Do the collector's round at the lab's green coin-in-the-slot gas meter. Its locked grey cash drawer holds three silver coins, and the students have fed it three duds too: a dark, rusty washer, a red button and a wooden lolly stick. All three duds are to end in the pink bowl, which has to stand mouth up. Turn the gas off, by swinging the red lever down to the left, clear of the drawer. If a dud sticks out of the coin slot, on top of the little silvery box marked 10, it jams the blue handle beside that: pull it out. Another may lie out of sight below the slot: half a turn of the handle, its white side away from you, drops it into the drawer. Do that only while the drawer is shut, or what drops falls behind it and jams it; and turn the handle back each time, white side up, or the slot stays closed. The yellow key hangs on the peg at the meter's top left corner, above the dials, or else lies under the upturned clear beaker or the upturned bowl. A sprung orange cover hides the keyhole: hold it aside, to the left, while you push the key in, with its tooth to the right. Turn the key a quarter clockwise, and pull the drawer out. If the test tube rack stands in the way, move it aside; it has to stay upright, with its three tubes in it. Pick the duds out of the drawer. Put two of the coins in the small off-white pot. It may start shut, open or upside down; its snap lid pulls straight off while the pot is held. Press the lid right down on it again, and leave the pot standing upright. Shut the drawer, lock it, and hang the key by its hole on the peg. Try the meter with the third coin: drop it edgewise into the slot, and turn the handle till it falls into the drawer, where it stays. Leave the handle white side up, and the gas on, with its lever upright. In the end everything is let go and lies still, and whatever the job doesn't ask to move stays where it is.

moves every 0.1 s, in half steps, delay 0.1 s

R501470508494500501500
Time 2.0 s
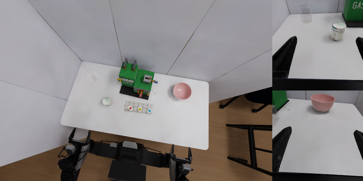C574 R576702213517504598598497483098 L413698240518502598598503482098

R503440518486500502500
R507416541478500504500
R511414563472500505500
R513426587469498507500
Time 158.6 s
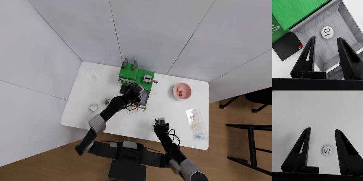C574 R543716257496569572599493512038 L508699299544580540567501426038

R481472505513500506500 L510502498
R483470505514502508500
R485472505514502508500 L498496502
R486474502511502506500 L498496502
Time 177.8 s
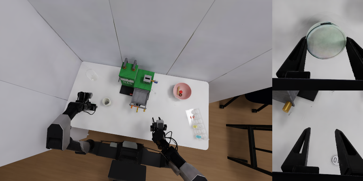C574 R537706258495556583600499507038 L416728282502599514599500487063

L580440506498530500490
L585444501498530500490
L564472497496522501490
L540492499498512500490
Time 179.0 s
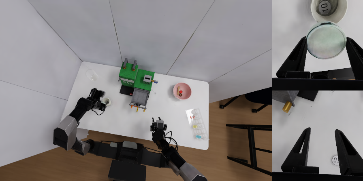C574 R537706258495556583600499507038 L437716282505599511593500464063

L502504500
L502504500
L502504500
hold
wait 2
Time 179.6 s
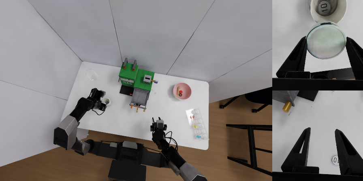C574 R537706258495556583600499507038 L437716282505599511593500464063

hold
L509502515494502503490
L515504530489502504490
L520510543487500506490
L520512545485500507490
L519512541487500504490
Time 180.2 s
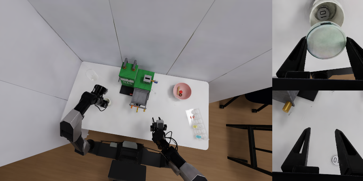C574 R537706258495556583600499507038 L440717287502600503593500463063

L517512540489500504490
L510514525492500503490
L507518515
L500518502
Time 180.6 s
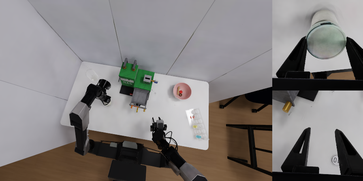C574 R537706258495556583600499507038 L443719293499600497593500463063

L500516498
L497510492
L494502489
L494500487
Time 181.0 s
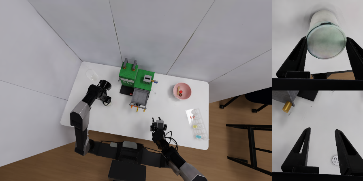C574 R537706258495556583600499507038 L443722292499600496593499463063

L494500487
L494504491510500496490
L495506495521500492490
L495510493525500492490
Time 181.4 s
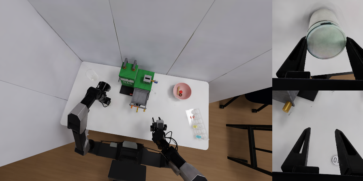C574 R537706258495556583600499507038 L442722292502600502593499463063

L494510491527500489490
L494508491515500495490
L494506491
L497506494
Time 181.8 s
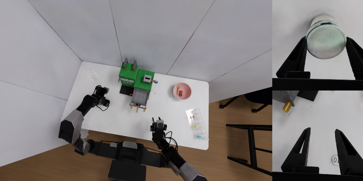C574 R537706258495556583600499507038 L442723291508598518593500463063

L497506494
L497506494
L497506494
L497506494
L497506494
L497512494
L497518494
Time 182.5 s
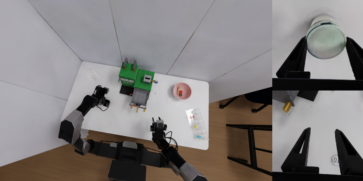C574 R537706258495556583600499507038 L442723292508598518593500462063

L497524494
L495530493
L494532491494500501490
L494534491492500501490
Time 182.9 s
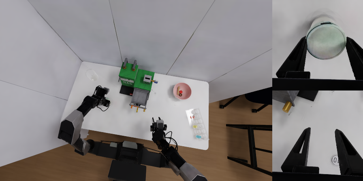C574 R537706258495556583600499507038 L442724292508598520593500462063

L494540489490500504490
L494546489490500504490
L494552487489500504490
L493558485487500504490
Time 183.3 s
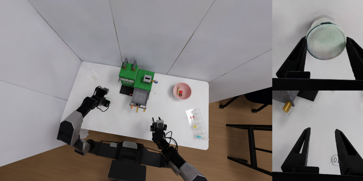C574 R537706258495556583600499507038 L442724292509597522593500463063

L500500500500500500490
hold
hold
L500504502
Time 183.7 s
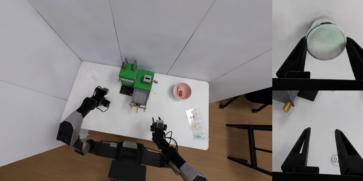C574 R537706258495556583600499507038 L442724292510597523593500463063

L500504502
L500504502
L500504500
L500504500
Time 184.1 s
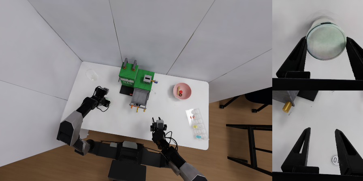C574 R537706258495556583600499507038 L442724292509597523593500463063

L498492500492500503490
L496478499487500504490
L498480498490500504490
L501486506
L502488510
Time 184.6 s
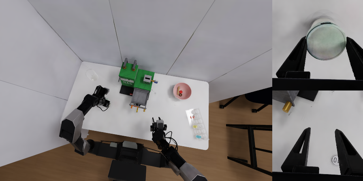C574 R537706258495556583600499507038 L442723290506599514593500462063

L501488508
L501488508
L501488508
L501490508
L501492506
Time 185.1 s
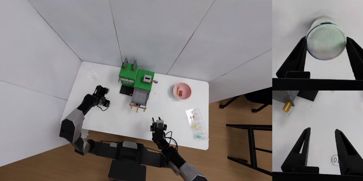C574 R537706258495556583600499507038 L442723291506599514593500462063

L500494502
hold
hold
hold
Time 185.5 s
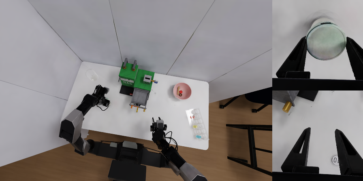C574 R537706258495556583600499507038 L442722291507599516593500462063

hold
L500506500
L500512500
L500512500
L500514498
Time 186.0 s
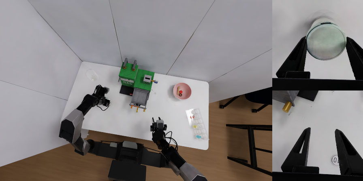C574 R537706258495556583600499507038 L442723291507598516593500462063

L500516500
L500516498
L500510498498500500521
L500510498498500500521
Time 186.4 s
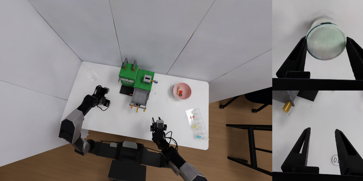C574 R537706258495556583600499507038 L442724292507598517593500462065

L498510498496500501516
L498506498
L500506498
L500504498
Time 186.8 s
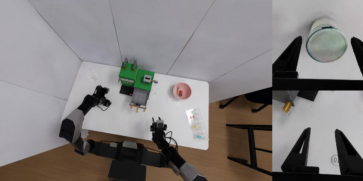C574 R537706258495556583600499507038 L442725292507598516593500462082

hold
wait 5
R476492512504508499500 L500470498
R452484527508516497500 L500440498
R451492521505508495500 L503446504
